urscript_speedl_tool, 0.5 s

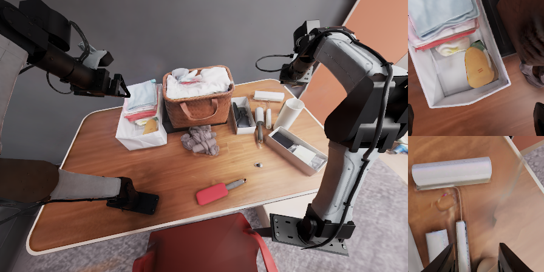R 341 379 533, 19 86 48, 94 -2 -35, 35. L -327 260 380, 7 89 46, 99 0 -15, 98. Camera 579, -7 81 58, 100 8 0

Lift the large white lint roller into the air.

speedl(in_tool([-0.039, -0.038, 0.095, -0.04, -0.09, -0.14]), a=5) # right
rq_move(185) # right
speedl(in_tool([0.000, 0.000, 0.000, 0.00, 0.00, 0.00]), a=5) # left
rq_move(0) # left
